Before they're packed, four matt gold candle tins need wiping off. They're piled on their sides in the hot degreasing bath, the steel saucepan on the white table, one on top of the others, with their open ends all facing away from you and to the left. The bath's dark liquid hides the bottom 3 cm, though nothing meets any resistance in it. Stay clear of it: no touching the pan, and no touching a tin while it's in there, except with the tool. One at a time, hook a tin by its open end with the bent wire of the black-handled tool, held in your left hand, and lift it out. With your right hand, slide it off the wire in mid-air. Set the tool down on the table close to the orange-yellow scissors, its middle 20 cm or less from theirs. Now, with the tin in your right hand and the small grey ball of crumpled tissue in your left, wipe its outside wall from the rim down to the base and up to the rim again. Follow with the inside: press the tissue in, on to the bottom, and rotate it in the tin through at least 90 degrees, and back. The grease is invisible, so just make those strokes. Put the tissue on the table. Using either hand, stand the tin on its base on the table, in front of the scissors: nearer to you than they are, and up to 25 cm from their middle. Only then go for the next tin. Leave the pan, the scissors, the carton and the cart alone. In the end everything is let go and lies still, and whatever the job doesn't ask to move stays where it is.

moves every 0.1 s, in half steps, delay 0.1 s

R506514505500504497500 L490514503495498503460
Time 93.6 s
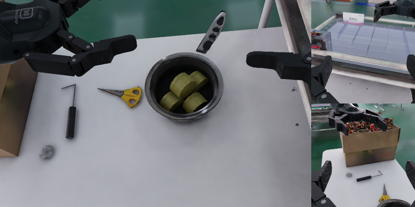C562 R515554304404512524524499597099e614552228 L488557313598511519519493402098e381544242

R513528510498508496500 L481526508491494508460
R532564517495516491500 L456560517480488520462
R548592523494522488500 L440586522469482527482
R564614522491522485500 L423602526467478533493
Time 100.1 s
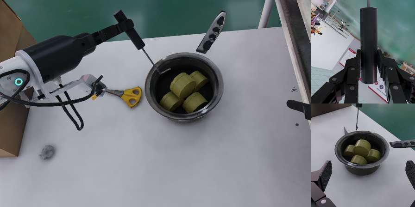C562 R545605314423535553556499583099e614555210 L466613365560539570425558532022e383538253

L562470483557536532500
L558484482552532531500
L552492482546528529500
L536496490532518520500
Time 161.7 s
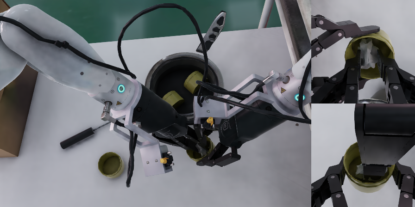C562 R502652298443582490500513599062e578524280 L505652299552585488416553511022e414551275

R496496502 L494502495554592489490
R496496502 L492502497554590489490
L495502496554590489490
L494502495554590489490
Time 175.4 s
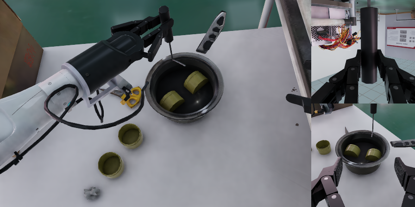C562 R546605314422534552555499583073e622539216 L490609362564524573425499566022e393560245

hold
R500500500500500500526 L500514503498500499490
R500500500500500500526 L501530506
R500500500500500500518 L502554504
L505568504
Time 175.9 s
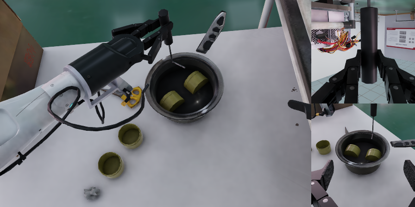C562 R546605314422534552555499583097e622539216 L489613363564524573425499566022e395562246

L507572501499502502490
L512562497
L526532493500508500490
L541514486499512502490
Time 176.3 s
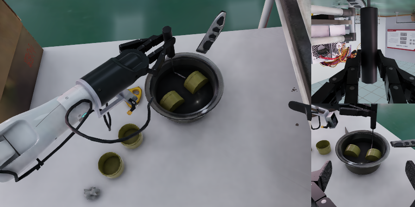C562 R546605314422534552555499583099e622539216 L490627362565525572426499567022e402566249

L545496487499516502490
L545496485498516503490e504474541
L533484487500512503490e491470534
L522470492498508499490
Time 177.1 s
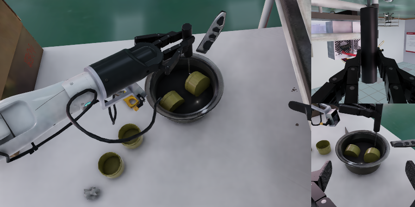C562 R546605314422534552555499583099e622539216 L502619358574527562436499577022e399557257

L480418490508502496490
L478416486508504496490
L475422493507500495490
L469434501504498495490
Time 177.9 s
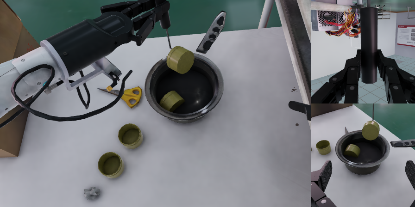C562 R546605314422534552555499583099e622539216 L489596361571523567431500573022e386546252

L406524594478464506490
L409536586475466509490
L412554571469466511490
L409568558465464513490
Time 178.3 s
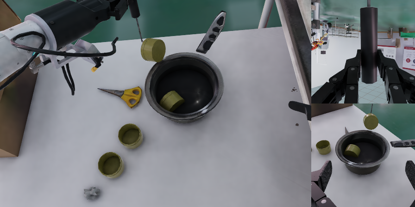C562 R546605314422534552555499583099e622539216 L470602380551537577415506553022e387543255

R489504501508498496500 L413576526456460514490
R478508503513494493500 L419572503453458511490
R450520502527488488500 L434554471452458506490
R428526504542482482500 L437546451452456503490
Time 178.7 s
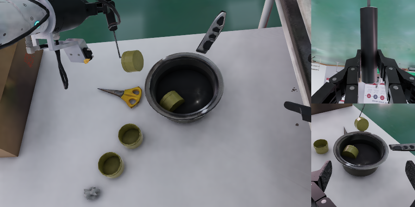C562 R544605315422534553554494584099e622540216 L451617387525563573403510524022e393538266

R409532500546480480500 L445538431456454498490
R408532501550480478500 L451530423459452494490e539482538
R405532502550480475500 L455524414460450489490
R402530502550480475500 L461516411464448484490
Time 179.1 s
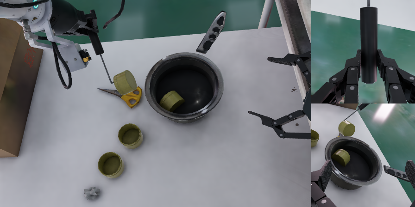C562 R527611316420528553535451580099e616552218 L436626372502586551403514481022e401532276

R399528502551480474500 L468512408469448481490
R399530502548482474500 L468510408470448479490
R399526502549484473500 L468506411473448476490
R399524502549484473500 L468504414475446473490
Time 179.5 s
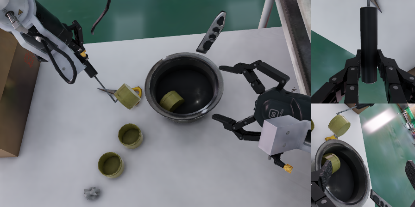C562 R508616317418525551511419558099e607564219 L429628353499595531420518442022e401529277

R398526501548482471500 L471504417479446468490
R399524502549484470500 L474504416482446468490e441486452
R396520503550484468500e435550505 L474502416482448468490e436482442
R396522500549484470500 L478498422483448466490
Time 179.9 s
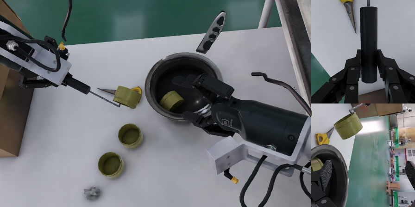C562 R489621318417525551486404524099e597573221 L424629336511598519454522414022e392527269

R400520501549486470500 L477498426485448468490
R404520499545488472500 L478500427485450470490
R430512496532490479500 L488498447489464479490
R451508495518494486500 L493498467494478485490
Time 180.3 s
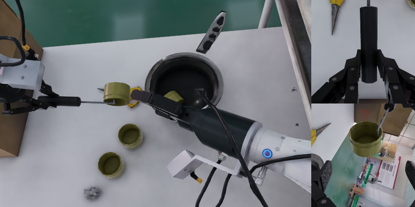C562 R471625318418526551464407490099e585581222 L419629321526595515492518402022e381526257

R477504500511496493500 L501496486498490493490
R490500500 L501500493
L504500498
hold
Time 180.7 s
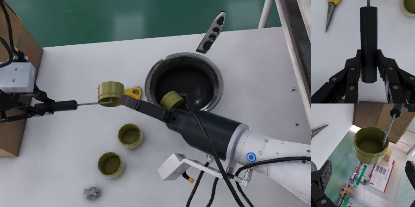C562 R467626318418526551460410483099e582582223 L419628319529595515500516401022e379526252

R496500499
hold
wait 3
R488500506497500500500
R477502513
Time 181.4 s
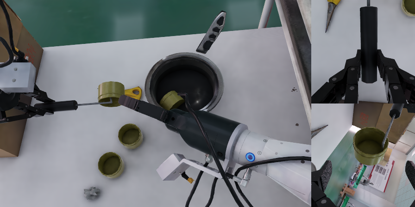C562 R466626318418526551461410483099e582582223 L419628318529595515500516401022e379526253

R460506525497498500500
R448510531494496501500
R444504530
R447504525
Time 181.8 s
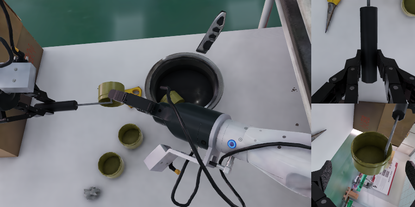C562 R459628323417528549461409486099e576582231 L419628318529595515499516401022e379526253

R458508515
R465506513
R481504508
R493498502
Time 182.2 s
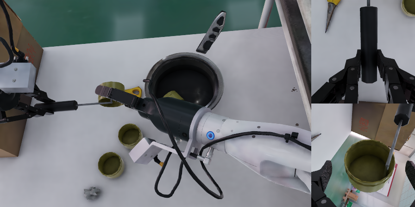C562 R451629327417527548461409485099e569583235 L419628318529595515499516401022e379526253

hold
hold
R503504500
R503504500
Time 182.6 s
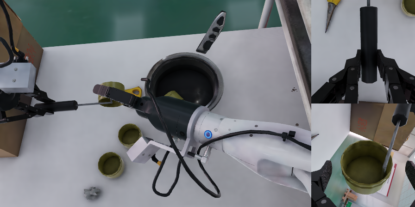C562 R450629327417527548462409485099e568583236 L419628318529595515499516401022e379526253

R502504501
hold
hold
hold
hold
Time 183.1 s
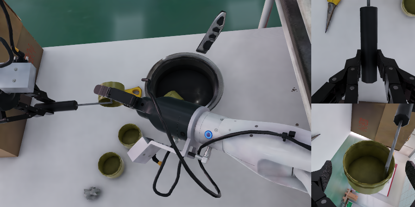C562 R451629327417527548462409485099e568583236 L419628318529595515499516401022e379526253

R500500500499498502460
R501502498497498500460
R500498500499500502464
R500500500500500500483
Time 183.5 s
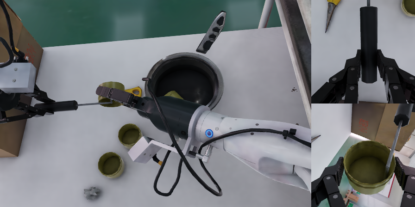C562 R451630327416528547462409486069e568583236 L419628318529595515499516401022e379526253

R501504498497500500491
R498502496499500502492
R499496514500502500492
R497496526499506502490
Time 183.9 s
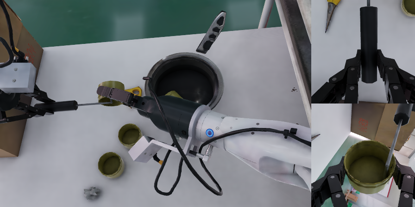C562 R451629327417528548462409486062e568583237 L419628318529595515499516401022e379526253

R494488543500508500490
R492488552500510500490e487492526
R499488550497508500490
R509496543488508503490
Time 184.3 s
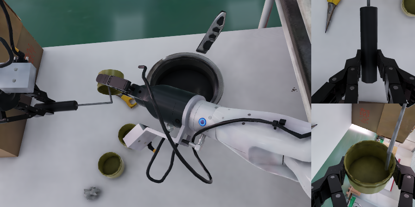C562 R450628335419528552461409488062e566582240 L419628318529595515499516401022e379526253

R540512526468504505490
R567526512452500506490
R589528493442500503490 L497514500498494499490e499494502
R588522472435502502490 L496530499494490498490e500498503
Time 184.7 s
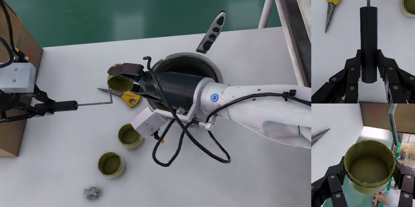C562 R456630339419535546466407511062e572575250 L419628318529595515499516401022e379526253

R584516451434504499490 L484566495488478499490
R583512443434508497490 L483594492487468497490
R576510432435510492490 L481620482484462500490
R573510430436512491490 L480626484484460500490
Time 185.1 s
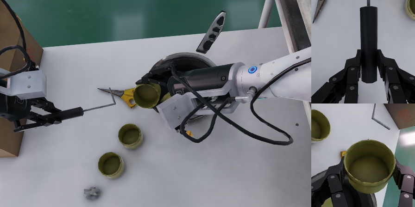C562 R473635327420555524469428562062e586555262 L417643317528595513518508402022e381530254

R570514427439518487490 L483616486486466502490
R569522425437522483490 L484606485488470503490
R568530426441524482490 L492580491493482502490
R567538433443528478490 L493558492499492502490
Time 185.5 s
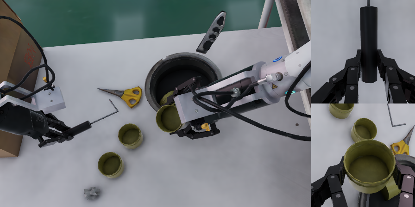C562 R487640311428570506477468592062e591541268 L415665315525596510540499408022e386540257

R562546440447528476490 L496538499
R555550449452528477490 L497530500
R536536464468522483490 L499516504
R520524475480512490490 L499506502
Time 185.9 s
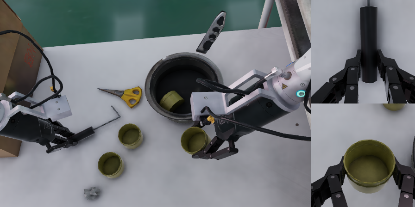C562 R500650300440580492496507600062e588535272 L414673314524596511542500409022e389544257

R506508492492504497490
R502504497
R498500493
R499500494
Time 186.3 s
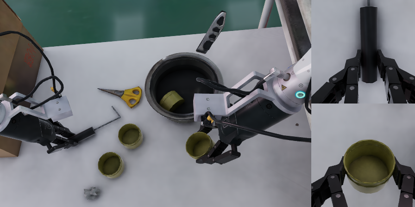C562 R502652299442581490500512599062e586535273 L414674314524596511542500409022e389544258

hold
hold
hold
L500494500500500500539
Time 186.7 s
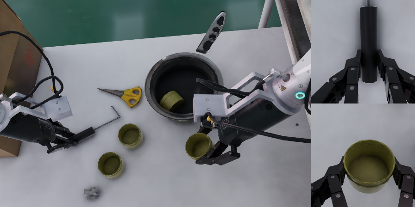C562 R502652298442581490500513599062e586535273 L414674314524596511542500409022e389544258

L500486500500500500539
L498470496500502500530
L496458492498504499511
L503466474499510494500
